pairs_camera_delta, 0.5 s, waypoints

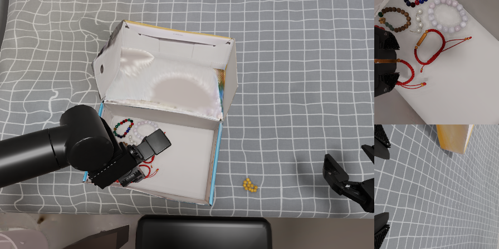R 387 58 651, -15 -65 74, 97 -25 -2, 82. L -155 131 780, -1 19 98, 58 80 -15, 6. Camera 856, -5 -20 -98

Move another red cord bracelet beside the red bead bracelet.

L: position x=-2 y=+11 z=+40 rotation rx=-0.4 ry=-0.1 rz=-0.1 grip=-6
